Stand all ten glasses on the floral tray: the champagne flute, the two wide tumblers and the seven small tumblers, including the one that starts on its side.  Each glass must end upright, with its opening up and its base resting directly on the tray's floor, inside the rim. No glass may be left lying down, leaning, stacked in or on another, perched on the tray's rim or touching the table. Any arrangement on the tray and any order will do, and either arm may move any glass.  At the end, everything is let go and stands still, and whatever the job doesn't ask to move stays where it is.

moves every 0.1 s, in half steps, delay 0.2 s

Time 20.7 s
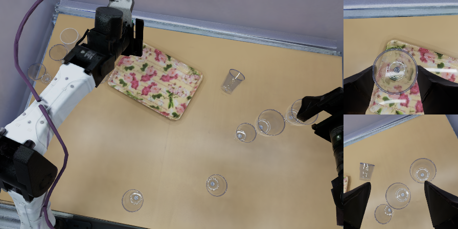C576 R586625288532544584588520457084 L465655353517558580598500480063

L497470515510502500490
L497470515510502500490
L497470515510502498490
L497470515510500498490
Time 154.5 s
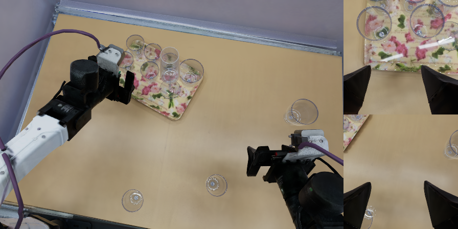C576 R556638265498552586600501503083 L458663319536560571590500455080

L512486400497518505500
L512484419497516505500
L512482419499516504500
L509484417499516504500
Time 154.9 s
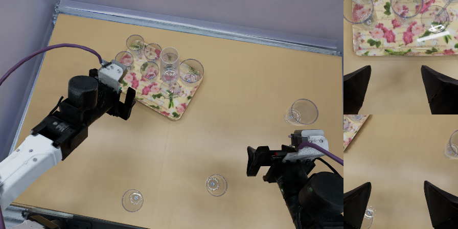C576 R556638265498552586600501503083 L460661308540561569586500450080

L508494399495518507500
L505492416497516507500
L505490418497516507500
L503494416497514507500
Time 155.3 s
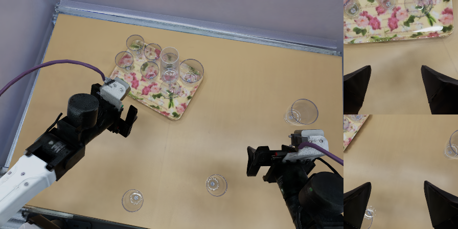C576 R556638265498552586600501503083 L462660295544562565582500443080

L502502402496516509500
L501498418495512507500
L498498421495510507500
L495500420495508507500
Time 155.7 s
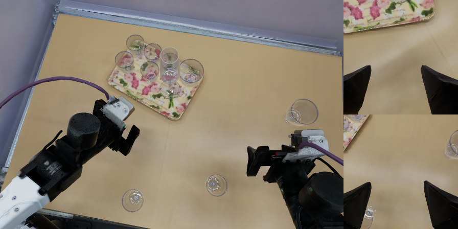C576 R556638265498552586600501503083 L464660283549563560577500436080

L497506403494510509500
L495504418493508507500
L494502422493506507500
L492506420494506509500
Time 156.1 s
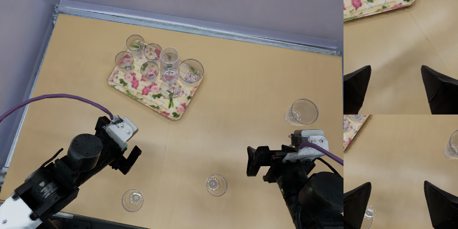C576 R556638265498552586600501503083 L466659271553564555572501431080

L493512406492508510500
L492508420494506509500
L488508425494504509500
L486510423494504511500
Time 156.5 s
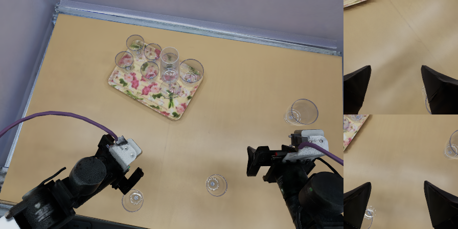C576 R556638265498552586600501503083 L468659258556566550567500425080

L488514413494506511500
L484510426496504509500
L483510440496500509500
L481510453496498509500
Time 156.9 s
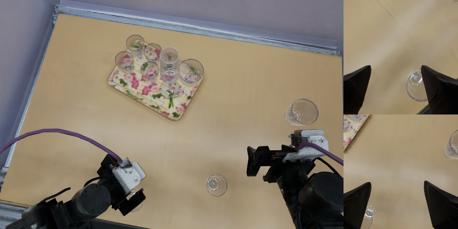C576 R556638265498552586600501503083 L470659245559567545561499421080

L482510457498498511500
L483508462498498511500
L480506471499496508500
L482506479499496508500
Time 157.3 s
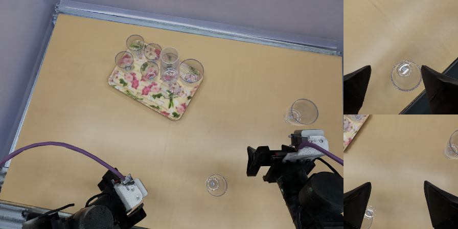C576 R556638265498552586600501503083 L471660238559569542558499419080

L483502485501496506500
L483502485501496506500
L485502484501498506500
L485502484501498506500
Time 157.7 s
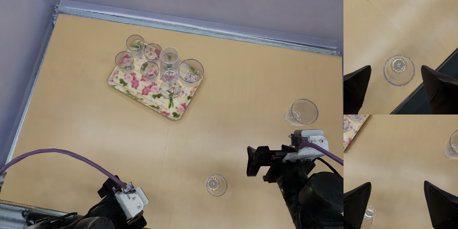C576 R556638265498552586600501503083 L471660233559570540557498418080

L484502491501498506500
L483502497501496506500
L484502501503496506500
L484500503503496506500
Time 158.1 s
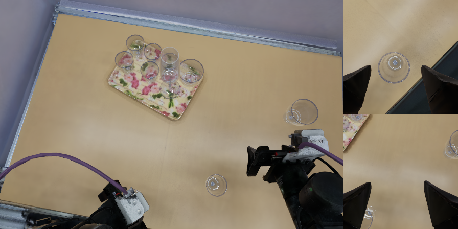C576 R556638265498552586600501503083 L471660230559571539557498418080

L484500503503496506500
L484500503503496506500
L486500503503498506500
L492498501
